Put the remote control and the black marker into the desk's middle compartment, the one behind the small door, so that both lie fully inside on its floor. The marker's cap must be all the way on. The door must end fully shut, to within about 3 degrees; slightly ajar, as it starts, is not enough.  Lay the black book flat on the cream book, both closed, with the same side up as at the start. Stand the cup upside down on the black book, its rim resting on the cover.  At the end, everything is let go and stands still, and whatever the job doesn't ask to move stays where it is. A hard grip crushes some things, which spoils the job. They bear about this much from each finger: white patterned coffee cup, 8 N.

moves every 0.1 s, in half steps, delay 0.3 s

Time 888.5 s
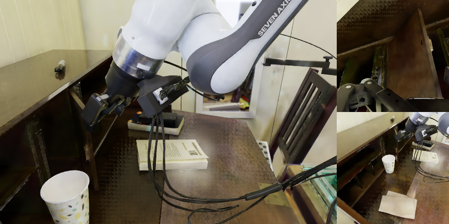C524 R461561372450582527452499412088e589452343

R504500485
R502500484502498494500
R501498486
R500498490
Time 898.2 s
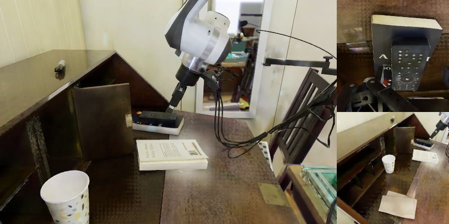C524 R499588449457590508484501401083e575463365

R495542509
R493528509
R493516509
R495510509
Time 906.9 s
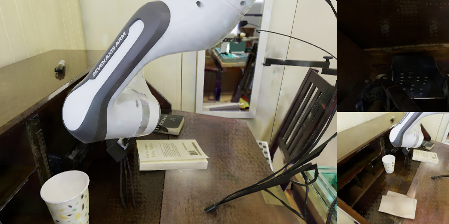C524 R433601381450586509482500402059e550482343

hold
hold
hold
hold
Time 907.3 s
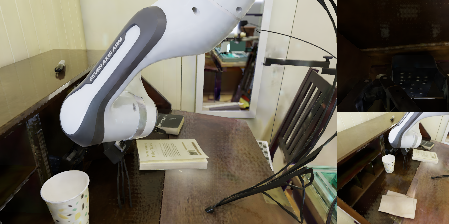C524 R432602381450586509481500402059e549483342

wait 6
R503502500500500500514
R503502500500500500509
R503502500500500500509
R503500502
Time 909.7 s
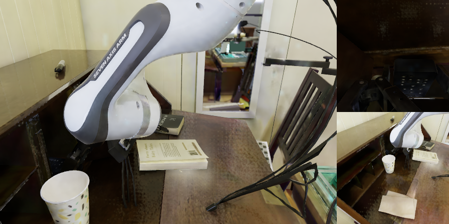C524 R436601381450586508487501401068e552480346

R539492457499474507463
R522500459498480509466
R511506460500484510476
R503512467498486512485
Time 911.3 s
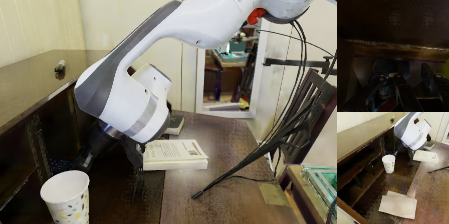C524 R432599375431572495508501400030e558490381

R442518492498504509500
R457518489
R469518488
R477516487
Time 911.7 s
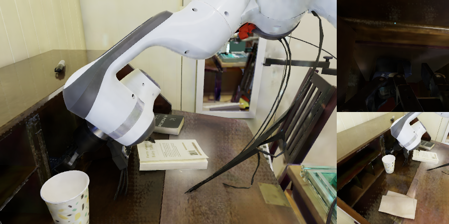C524 R423599378427568496506501400030e555497382

R480512487
R482512488
R483510486
R486512489
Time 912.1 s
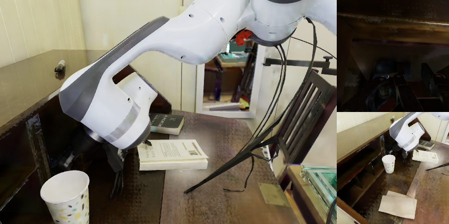C524 R421600378426567496506500400030e554499382

R491510493
R494508498
R499504502
R502500504
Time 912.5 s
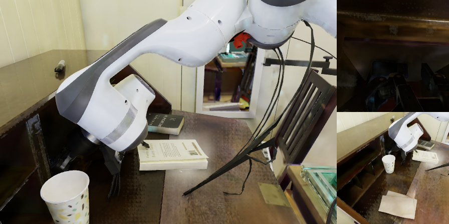C524 R419601376426567496506500400030e553501382

R503498505
R503498502
R504498501
R504498498
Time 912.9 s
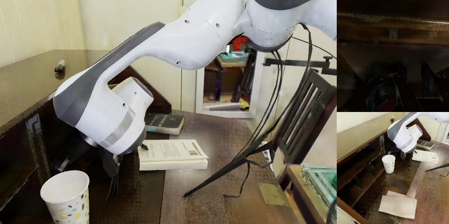C524 R419601376426567496505500400030e552502381

R504498498
R504498498
R504498498
R504498498
R547476496500498487500
R589454494500498477500
R619432492500496467525
R606422492501498473525
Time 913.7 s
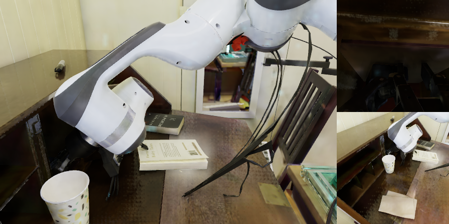C524 R419602377426567496505501400030e552498379

R613408493501498470522
R598428489499500476513
R620432488496500469500
R635428484497498462500
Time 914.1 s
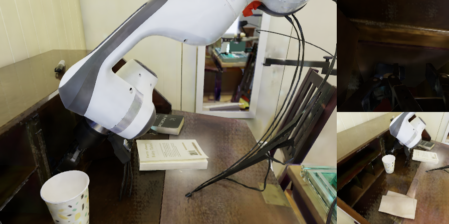C524 R429593377434575496509503400051e556482366

R631408489497498462500
R623388490496502466500
R596370492494504475500
R573366494492506481500
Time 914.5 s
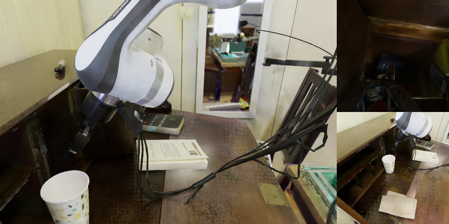C524 R441580378445584498510504401055e567466352

R555364498494508485500
R543366501496508486500
R533370510496508489500
R522370520496506492500
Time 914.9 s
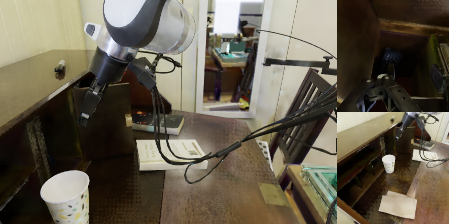C524 R450556380452588498507502400055e582456347

R514394557496506499500
R507416587498506506500
R502452616498506512533
R499478630499504514533
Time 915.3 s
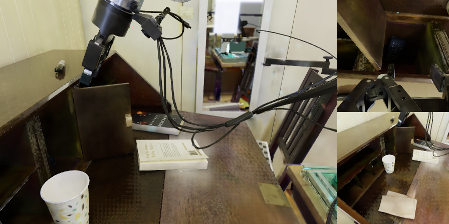C524 R453534385452588500502501400055e592451348

R494494620499502517530
R486500614501500518520
R478506592500500516511
R475510577503498512500
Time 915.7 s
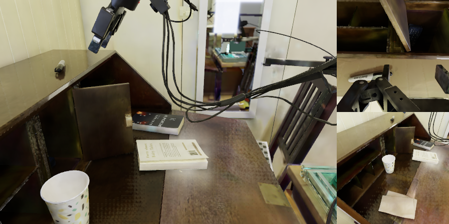C524 R456524404445583502496500400077e595451350

R472514554503498510500
R473516540502498507500
R474518523
R477520513
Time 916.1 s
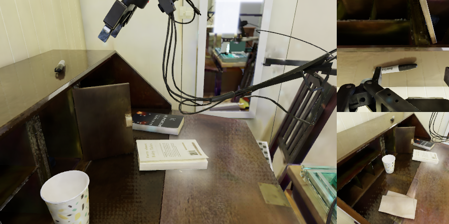C524 R456522417438579503494499400088e593451352

R478520505
R479520504
R480520502
R480520502
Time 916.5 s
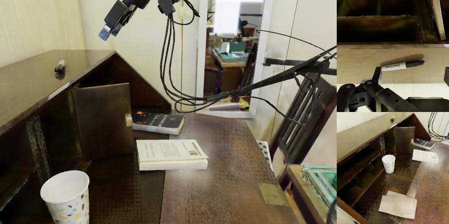C524 R455522420437578504493499400088e592452353

R483520502
R486514502
R492506501
R496498499
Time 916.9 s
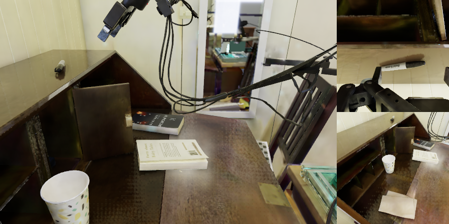C524 R454523420437578503494500400088e590452353

R501494498
R502494497
R505496497
R505498497
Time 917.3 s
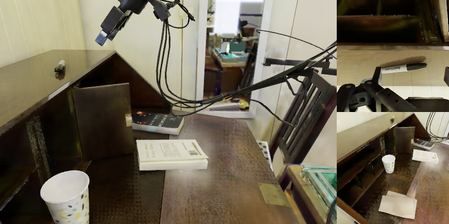C524 R452525421437578503495500400088e588453353

R505498497
R505498497
R505498497
R505498497
R505498497
R483504489500524500462
R464508487500546500462
R462512483501546498466
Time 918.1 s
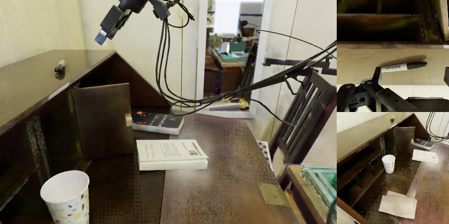C524 R452524421437578503495500400088e588453353

R453518478501550498476
R462518490500542500485
R459520501501550498495
R463518504503544500500
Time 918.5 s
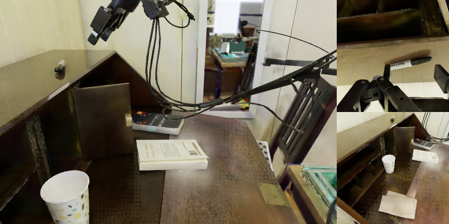C524 R448524418439577515476500403055e587453352

R452516503503552500500
R453510504504544501500
R438510502504556501500
R429512500506568499500
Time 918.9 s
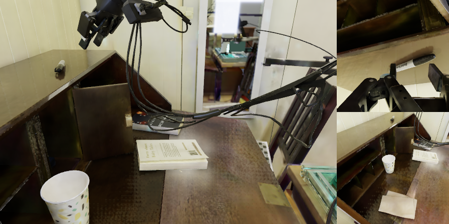C524 R444526416444578527455499411050e583455349

R420512498507580498500
R414508496510578497500
R413504497512576497500
R422500505514566498500
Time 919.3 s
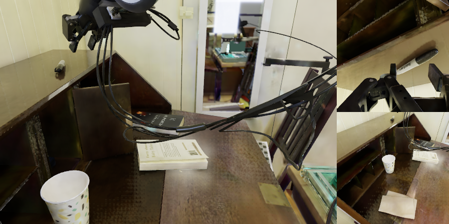C524 R438528414454579541430496428050e575459345

R431496507517556498500
R444494509516542500500
R455492505513532500500
R466492504510522500500
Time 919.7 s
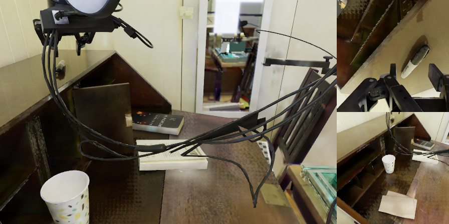C524 R429530412471580553411498455050e562469339

R476490504508514499500
R483490505508508499500
R486492504506506499500
R489494501506506499500
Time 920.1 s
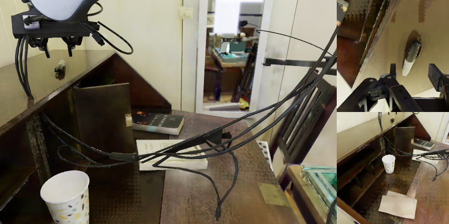C524 R425530412478578558406499465050e555476338

R490494500506504499500
R488496498506504499500
R491498498
R496498499
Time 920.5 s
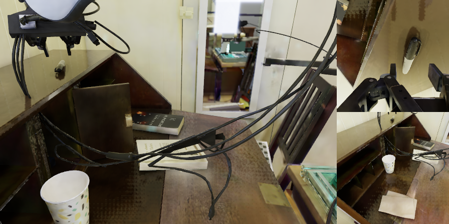C524 R425530413479578560406500467050e553478338

hold
hold
R504498498
R504498498
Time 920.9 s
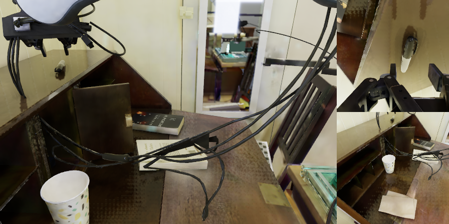C524 R423530413480576561405501468050e552480337

R504500495
R504500495
R504500495
R504500498
R504500498
R504500501
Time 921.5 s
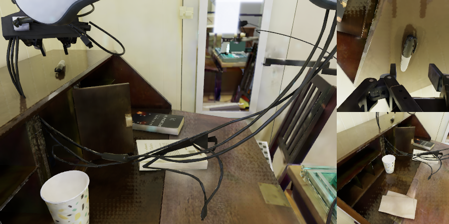C524 R423529413480576562405501468050e551481337

R504500498
R504524501
R504546501
R503562502
R497570500499500502500
R492554501
R489536501
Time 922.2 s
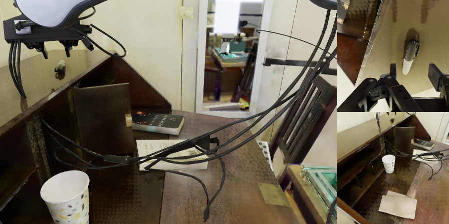C524 R425533413482577561405502469050e551481337

R487522500
R486514499501498506500
R486510499501498506460
R486510499501496506460
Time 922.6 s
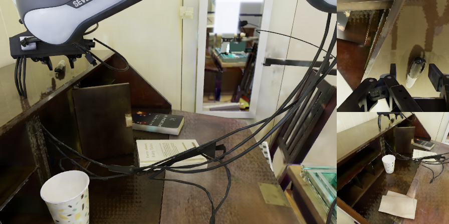C524 R426539413483577561405502470050e551481336

R487508500502496504460
R487508500502496504464
R492508501500498503473
R493506502502498501479
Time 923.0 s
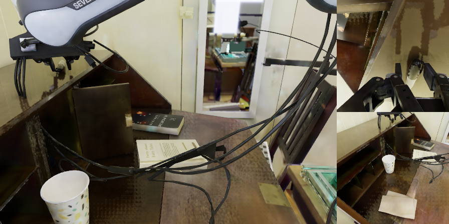C524 R425540413482577561405501470027e551481336

R494506501500500500479
R497506500500500500479
R497506500
R497506500
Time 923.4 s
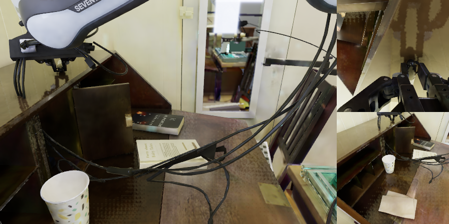C524 R424540413480577561405500469021e551481336

R499506502
R499506502
R502470491
R504436482
R504436482
R508440486
R513454490
R517464495
R517468495
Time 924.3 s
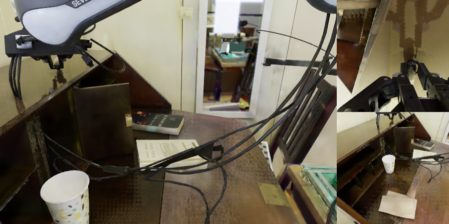C524 R423536411479576561405499469021e551481336

R517470495
R514470496
R511478496
R507488498
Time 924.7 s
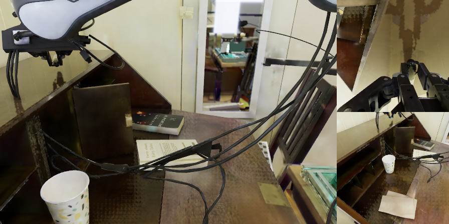C524 R423535411480576561405499469021e551481336

hold
R502506501
R500508503
R500508503
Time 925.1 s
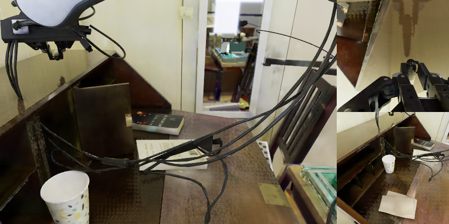C524 R425531410480577561405500469021e553479336

R499508502
R499506502
R497502500
R496500502
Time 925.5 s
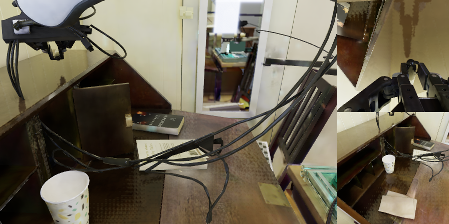C524 R425532411481577561405500469021e553479336

R496500502
R496500502
R519486495495478491490
R546474488487458477490
R572462480479442468490
R589450471470436464490
